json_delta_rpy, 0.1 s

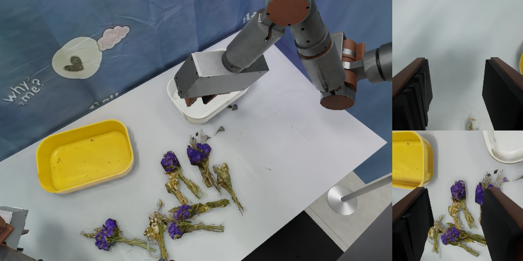R 416 -14 259, 30 28 -91, -29 -88 -36, 32. L 457 458 113, 28 2 -96, 63 -76 16, 31. Camera 176 190 809, 31 -26 -92, -64 -77 0

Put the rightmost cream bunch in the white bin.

{"right": {"position": {"x": -6.2, "y": 3.7, "z": -7.3}, "rotation": {"roll": -0.8, "pitch": 0.6, "yaw": 0.5}, "grip": 0.43}, "left": {"grip": 0.42}}
